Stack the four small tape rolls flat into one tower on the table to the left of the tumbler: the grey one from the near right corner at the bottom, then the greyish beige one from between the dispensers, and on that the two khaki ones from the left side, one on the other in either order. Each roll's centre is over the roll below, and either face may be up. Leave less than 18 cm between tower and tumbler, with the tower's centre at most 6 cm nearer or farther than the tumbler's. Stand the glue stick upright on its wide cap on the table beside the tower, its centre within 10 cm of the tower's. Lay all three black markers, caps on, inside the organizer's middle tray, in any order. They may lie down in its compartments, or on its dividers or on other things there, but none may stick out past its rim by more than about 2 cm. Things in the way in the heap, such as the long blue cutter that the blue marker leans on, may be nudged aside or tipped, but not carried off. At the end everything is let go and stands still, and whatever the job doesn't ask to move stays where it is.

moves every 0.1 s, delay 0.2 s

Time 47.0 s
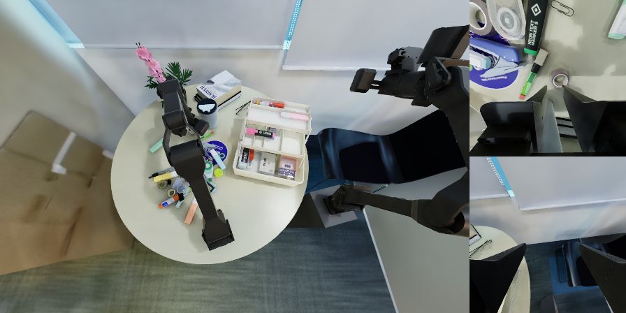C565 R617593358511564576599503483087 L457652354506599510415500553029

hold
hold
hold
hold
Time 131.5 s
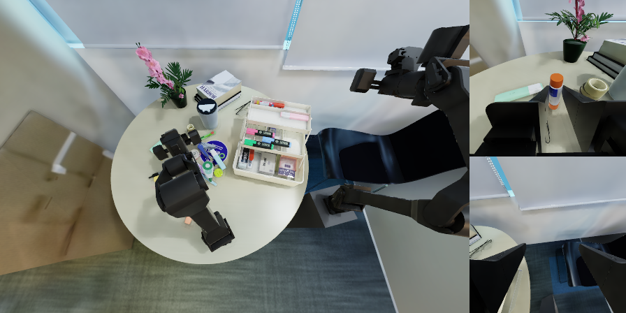C565 R617593358511564576599503483086 L438648344457537582588500547018

hold
L500500500501500501527
L500500499501500501527
L501501499500500500518
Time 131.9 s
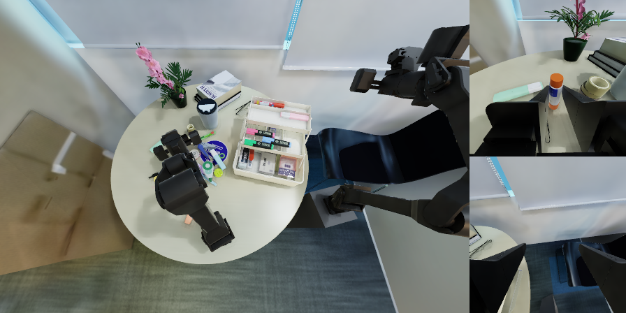C565 R617593358511564576599503483086 L438649344457537582588500547022

hold
hold
hold
hold
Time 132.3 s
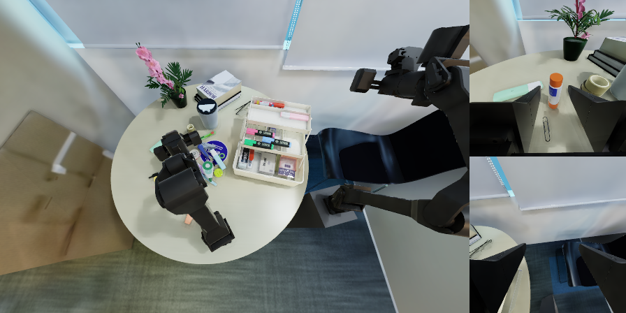C565 R617593358511564576599503483086 L438649344457537582588500547044

hold
L501494497
L504490494
L503492494
L503491495
